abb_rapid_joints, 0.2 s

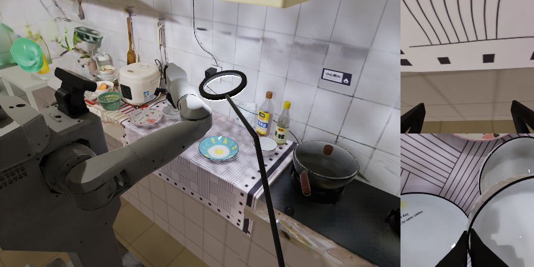R joints -96 -10 91 67 -4 -25 84, 683 135 127, 12 8 -99, 84 52 15, 3. L joints -32 7 4 -120 0 27 -2, 429 290 -217, 87 9 -48, 1 -99 -16, 89. Torso joints -520. Base. Camera -224 -809 838, 63 53 -56, 65 -76 0
T_ROB_R: MoveAbsJ [-95.7,-10.1,91.0,67.3,-3.9,-25.2,83.6], vmax, fine, tool0;
T_ROB_R: g_MoveTo 3.4;
T_ROB_L: MoveAbsJ [-31.9,7.4,3.6,-119.6,-0.5,27.4,-2.0], vmax, fine, tool0;
T_ROB_L: g_MoveTo 89.0;
Set_torso [-520.0];
Set_base [0.0,0.0,0.0];

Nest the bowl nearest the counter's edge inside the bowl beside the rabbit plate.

T_ROB_R: MoveAbsJ [-95.7,-9.0,91.1,66.0,-3.9,-24.9,83.6], vmax, fine, tool0;
T_ROB_R: g_MoveTo 0.0;
